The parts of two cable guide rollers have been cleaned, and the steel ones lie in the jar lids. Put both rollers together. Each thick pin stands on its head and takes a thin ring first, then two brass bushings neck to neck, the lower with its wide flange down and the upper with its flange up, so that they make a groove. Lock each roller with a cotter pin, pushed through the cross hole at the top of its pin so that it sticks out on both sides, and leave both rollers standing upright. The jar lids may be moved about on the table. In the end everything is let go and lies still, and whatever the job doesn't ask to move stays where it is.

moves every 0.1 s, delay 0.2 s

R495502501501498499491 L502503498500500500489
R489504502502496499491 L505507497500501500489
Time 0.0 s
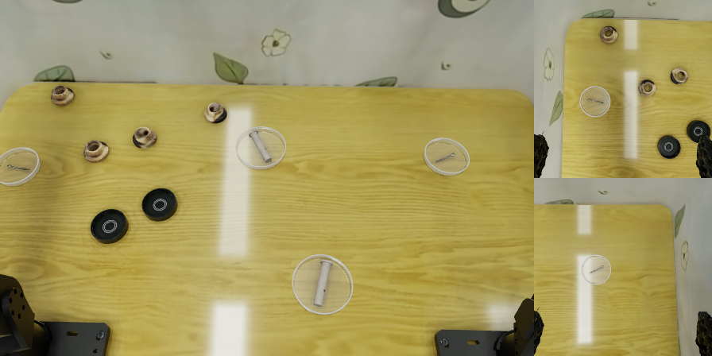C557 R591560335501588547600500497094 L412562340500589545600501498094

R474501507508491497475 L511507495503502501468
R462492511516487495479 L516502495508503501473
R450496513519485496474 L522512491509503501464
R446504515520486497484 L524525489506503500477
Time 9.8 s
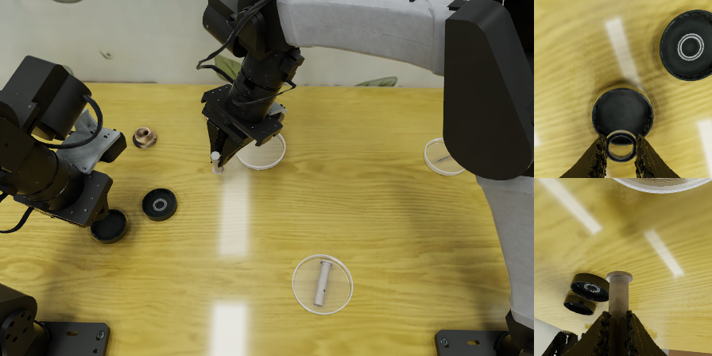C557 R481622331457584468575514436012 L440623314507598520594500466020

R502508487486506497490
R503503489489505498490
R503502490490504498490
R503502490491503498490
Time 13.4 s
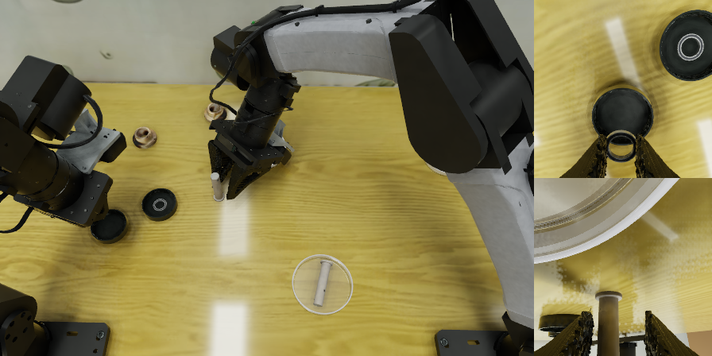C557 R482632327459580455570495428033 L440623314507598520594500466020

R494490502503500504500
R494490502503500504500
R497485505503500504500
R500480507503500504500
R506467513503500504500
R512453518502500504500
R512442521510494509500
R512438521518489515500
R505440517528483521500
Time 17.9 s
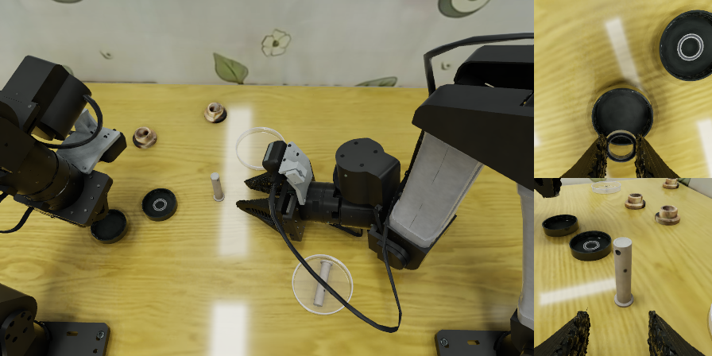C557 R489627325408526528529501596037 L440623314507598520594500466020

R499498500
hold
hold
hold
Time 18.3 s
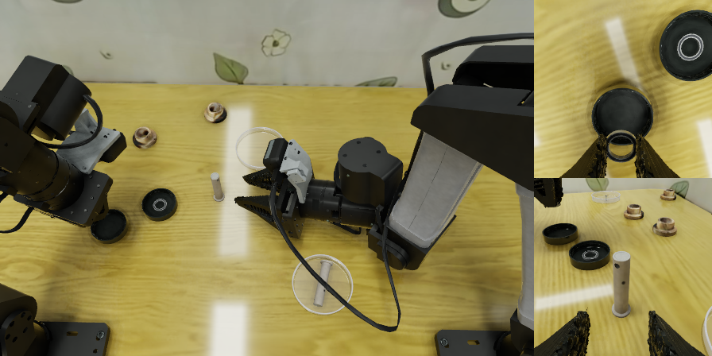C557 R489626325407524528529499596037 L440623314507598520594500466020

hold
R496503502
R492505503
R487508505
R485511505
R485510505
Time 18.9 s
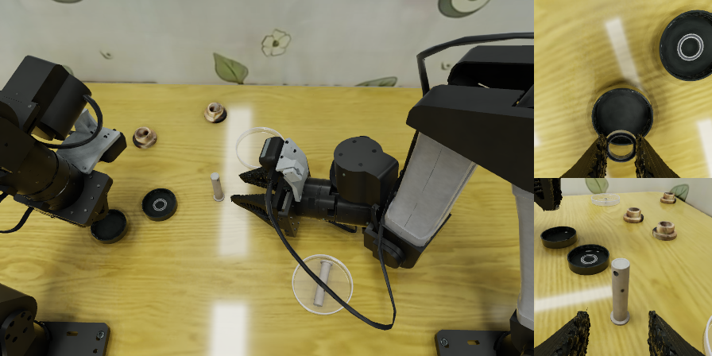C557 R486626326407523528529498596038 L440623314507598520594500466020

R487510504
R490510504497501498500
R492512503496501498500
R496512502496501497500
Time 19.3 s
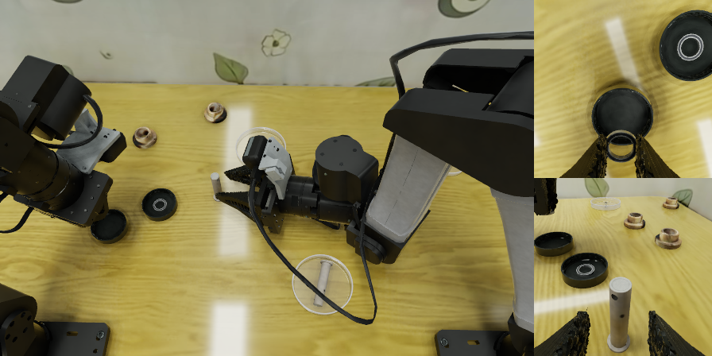C557 R481626328406521528528497596038 L440623314507598520594500466020

R499513500495501497500
R502512499495501497500
R502512499495501496500
R502511499495501497500
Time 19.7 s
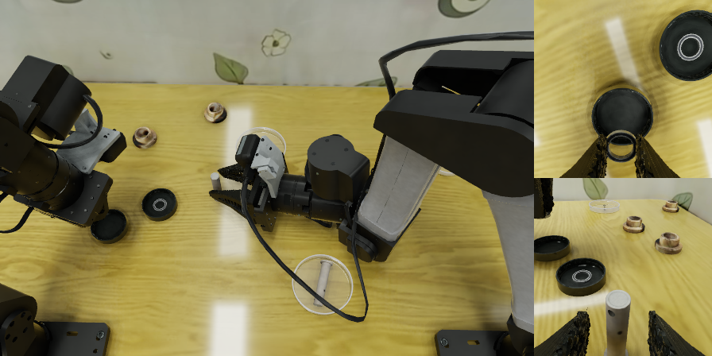C557 R479626328406520529528496596038 L440623314507598520594500466020

R502511499495501497500
R502509499496500497500
R501508499496500498500
R501506499497500498462
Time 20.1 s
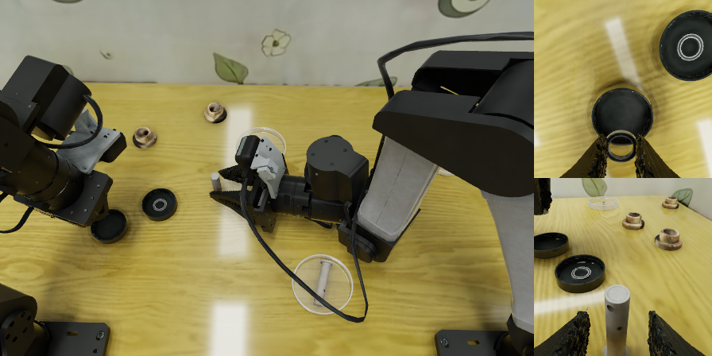C557 R480628328407522529529497596038 L440623314507598520594500466020

R501503499498500499462
R500501500500500500484
R500500500500500500489
R500500500500500500489
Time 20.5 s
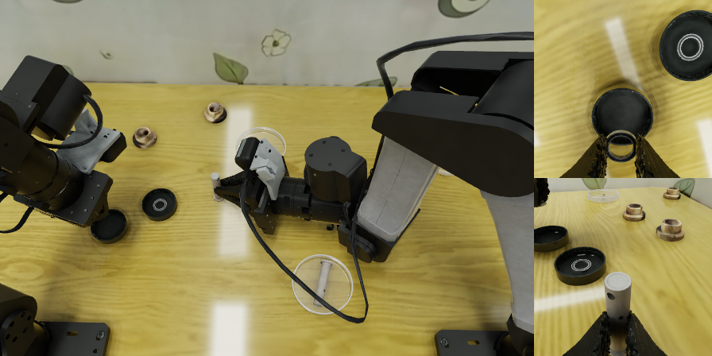C557 R480629328407524528529499596012 L440623314507598520594500466020

R500500500500500500489
hold
hold
hold
hold
R500501500
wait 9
L505498501501503500490
L511495502502505499490
L525488505506512497490
L537480509510517495490
L551472513514521492490
L559467518517522489490
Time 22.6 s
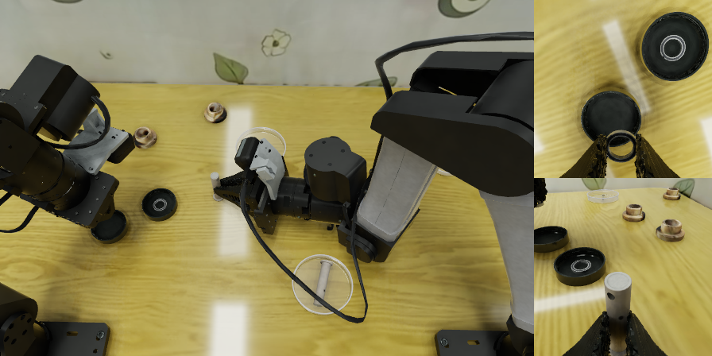C557 R480629328407524529529499596012 L446621314510597521590500456020

L565464520519520487490
L566463522519518486490
L559483524515514488490
L551501528512509490490
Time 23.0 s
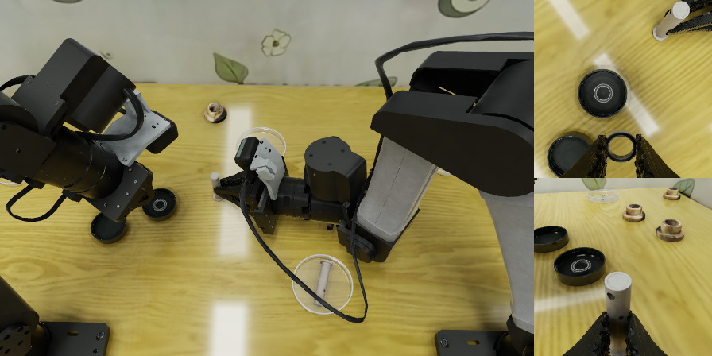C557 R480629328407524529529499596012 L464612317527591531577499436020

L536512526508504493490
L527513521507503495490
L516509514506502496490
L510507508504502497490
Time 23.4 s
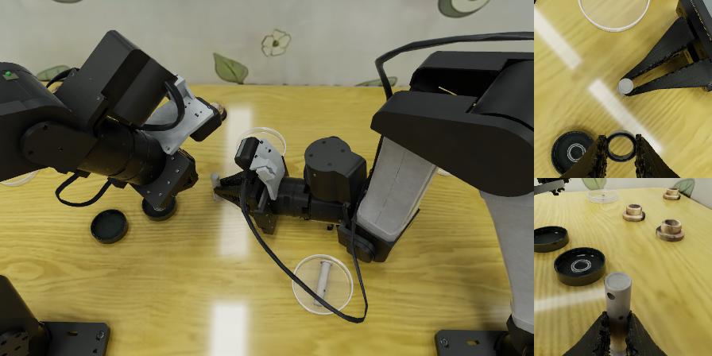C557 R480629328407524529529499596012 L476613323535587536573499431020

L506506504503502499490
L504507503
L503508502
L503508502
